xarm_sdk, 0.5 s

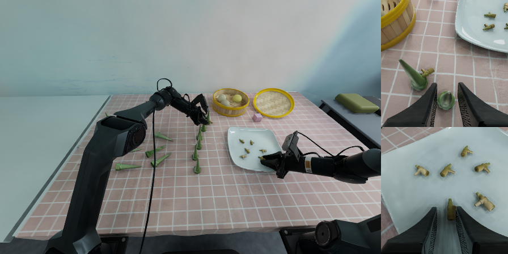R 274 -280 21, 51 57 -64, 72 -69 -3, 22. L 476 -40 74, 5 -72 -69, -100 -7 1, 25. Camera 10 49 515, 69 -3 -72, -4 -100 0
right.set_servo_cartesian([274.3, -280.1, 20.6, -177.5, -49.9, 44.5])
right.set_gripper_position(192)
left.set_servo_cartesian([476.3, -39.7, 74.2, 179.4, -46.2, -85.3])
left.set_gripper_position(210)

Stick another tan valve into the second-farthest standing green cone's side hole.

right.set_servo_cartesian([278.4, -283.9, 18.7, -178.5, -49.2, 44.4])
right.set_gripper_position(194)
left.set_servo_cartesian([476.3, -39.7, 74.1, 178.6, -46.2, -84.2])
left.set_gripper_position(207)
